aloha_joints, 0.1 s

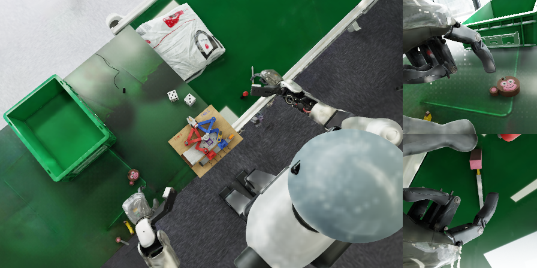R joints -11 -18 10 -64 40 -4 2, 416 -334 4, 31 40 -86, 91 -40 14, 49, tips 95 92 104, 39 157 136, 15 103 70, -4 109 76, -20 105 68. L joints 3 35 0 -110 -45 -30 4, 355 358 148, 17 -18 -97, -98 1 -18, 55, tips 98 -97 97, 41 -161 135, 15 -102 70, -3 -112 70, -17 -107 70. Camera 246 168 1236, 14 -12 -98, -68 -73 -1
[0.049, 0.604, 0.005, -1.913, -0.793, -0.528, 0.069, 0.63, 0.098, -0.097, 0.097, 0.041, -0.161, 0.135, 0.015, -0.102, 0.070, -0.003, -0.112, 0.070, -0.017, -0.107, 0.070, -0.191, -0.323, 0.174, -1.112, 0.702, -0.076, 0.026, 0.54, 0.095, 0.092, 0.104, 0.039, 0.157, 0.136, 0.015, 0.103, 0.070, -0.004, 0.109, 0.076, -0.020, 0.105, 0.068]

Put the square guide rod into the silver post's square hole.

[0.049, 0.604, 0.005, -1.913, -0.793, -0.528, 0.069, 0.68, 0.098, -0.097, 0.097, 0.041, -0.160, 0.135, 0.015, -0.101, 0.070, -0.003, -0.112, 0.070, -0.017, -0.107, 0.070, -0.192, -0.320, 0.164, -1.090, 0.698, -0.087, 0.023, 0.60, 0.095, 0.092, 0.104, 0.039, 0.156, 0.136, 0.015, 0.103, 0.070, -0.004, 0.109, 0.076, -0.020, 0.105, 0.068]
